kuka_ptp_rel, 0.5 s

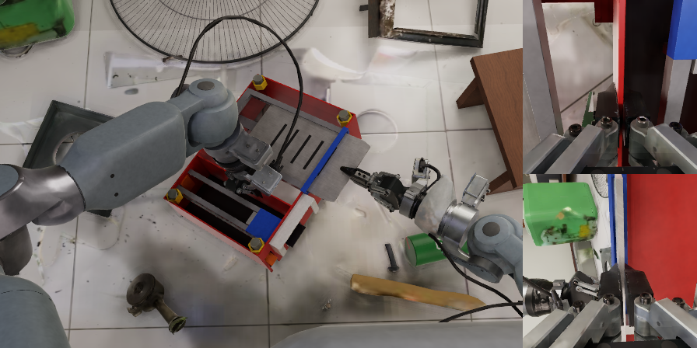R joints -63 44 -13 84 114 -21 -19, 418 -100 185, 54 77 -34, -19 -28 -94, 4. L joints 11 -60 58 -73 6 3 62, 394 58 110, -19 -28 -94, -82 58 0, 3. Camera 105 62 1183, 30 -1 -96, -2 -100 0

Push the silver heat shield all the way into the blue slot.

R: PTP_REL {A1 1.72, A2 2.44, A3 -0.74, A4 -1.73, A5 -0.64, A6 0.03, A7 1.00}
R: GRIP(0.0)
L: GRIP(0.0)
